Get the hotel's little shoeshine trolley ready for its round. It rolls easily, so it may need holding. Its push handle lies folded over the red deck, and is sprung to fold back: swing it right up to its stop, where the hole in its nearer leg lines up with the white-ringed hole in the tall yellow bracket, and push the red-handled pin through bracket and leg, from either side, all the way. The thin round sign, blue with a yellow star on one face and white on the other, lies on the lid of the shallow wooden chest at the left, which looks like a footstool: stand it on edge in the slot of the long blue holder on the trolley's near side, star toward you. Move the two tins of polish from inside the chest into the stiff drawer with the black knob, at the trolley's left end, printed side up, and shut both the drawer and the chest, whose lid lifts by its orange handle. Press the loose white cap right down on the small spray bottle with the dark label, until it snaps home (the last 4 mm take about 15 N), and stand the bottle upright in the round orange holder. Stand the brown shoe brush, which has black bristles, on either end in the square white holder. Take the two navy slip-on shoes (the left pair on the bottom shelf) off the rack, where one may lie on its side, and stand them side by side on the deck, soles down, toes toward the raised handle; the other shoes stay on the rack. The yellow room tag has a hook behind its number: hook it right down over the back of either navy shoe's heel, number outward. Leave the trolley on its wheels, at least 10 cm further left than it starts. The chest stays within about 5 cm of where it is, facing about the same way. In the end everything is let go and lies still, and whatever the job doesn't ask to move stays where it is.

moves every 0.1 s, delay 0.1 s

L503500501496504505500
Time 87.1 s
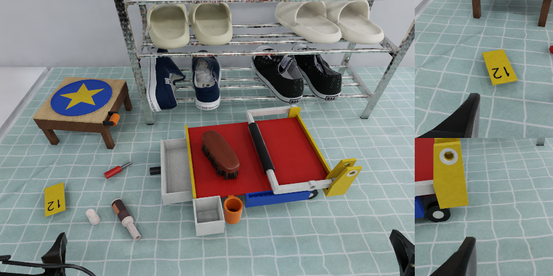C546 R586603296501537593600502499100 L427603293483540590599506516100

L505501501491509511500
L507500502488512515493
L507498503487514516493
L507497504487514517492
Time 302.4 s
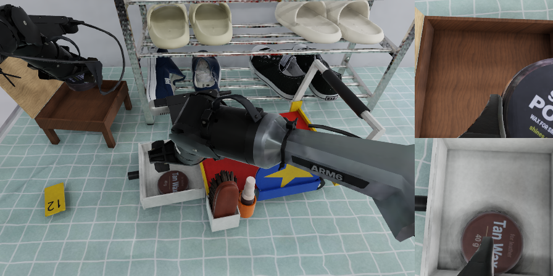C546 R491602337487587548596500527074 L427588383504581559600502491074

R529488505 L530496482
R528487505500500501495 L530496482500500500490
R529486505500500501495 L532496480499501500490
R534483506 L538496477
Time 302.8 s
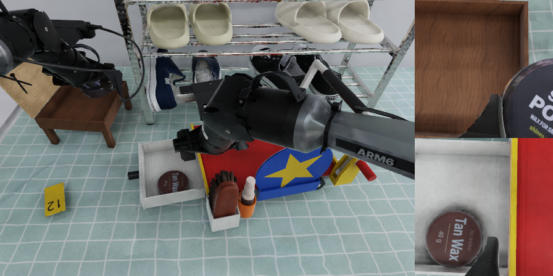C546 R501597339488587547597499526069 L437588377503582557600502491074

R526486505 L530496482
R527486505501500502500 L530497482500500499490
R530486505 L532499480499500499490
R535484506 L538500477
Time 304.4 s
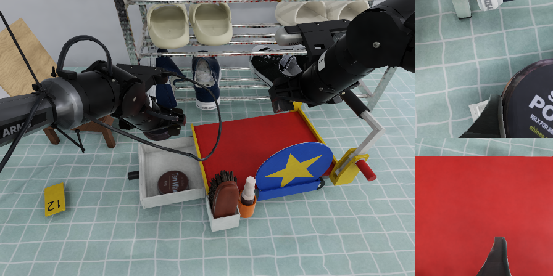C546 R541577348487586550597501523061 L473602357508584554599501484074

R539484506500501501500 L517519491
R540484508502500501500 L510518494
R537486509 L506515496
R534492510503500501500 L504511497
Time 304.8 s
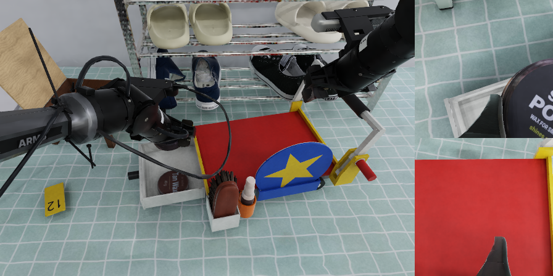C546 R555573351488585551598500522061 L476607355509583555599501483074

R528497510503500501500 L504509497
R524499510504500501500 L503507497
R519501509504500501500 L503506497
R515501508504501501500 L503505497
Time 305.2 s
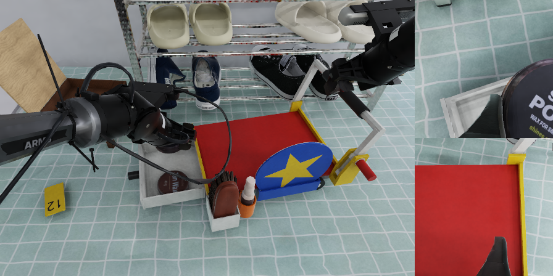C546 R564573355489584552598499522061 L477609355509583555599501483074

R510500506503501501500 L503505497
R508500505503500502500 L503504497
R507501505 L503504497
R507501505 L503504497
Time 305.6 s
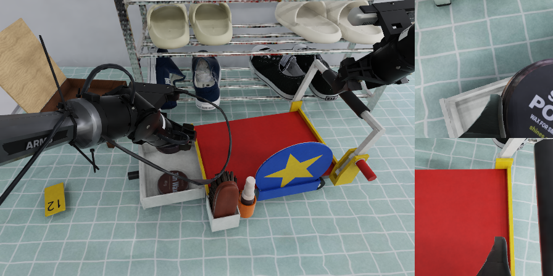C546 R567573356489583554598499522061 L477609355509583555599501483074

R507501505502501501500 L503503497
R508502505 L503503497
R507502505 L503503497
R504503503 L503503497
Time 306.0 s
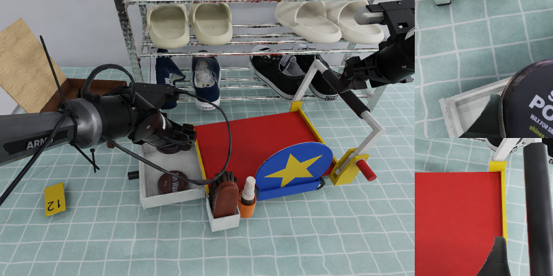C546 R570573357489583555598499521061 L477609355509583555599501483074

R501503503 L503503497
R500503502 L503503497
R500503502 L502503497
R500503502 L501502498
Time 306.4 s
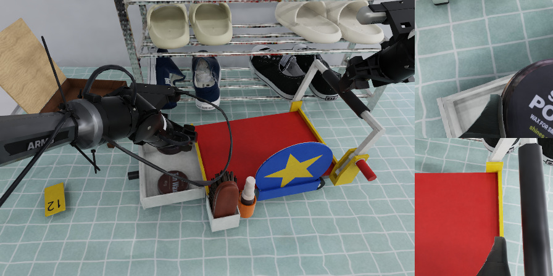C546 R570573357489583555598499521061 L477610355509583555598501482074

R500503502
R500503502
R500502502
R500502502
